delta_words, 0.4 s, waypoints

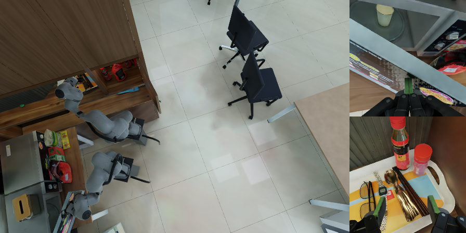R -837 1519 821, -6 67 74, 100 0 8, 74. L -907 1849 -235, -74 67 9, -21 -35 91, 0. Camera 2121, 0 95 30, 100 0 0

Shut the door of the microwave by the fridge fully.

R right 0 open 1 L left 94 down 3 away 40 tipaway 6 ccw 5 close 1
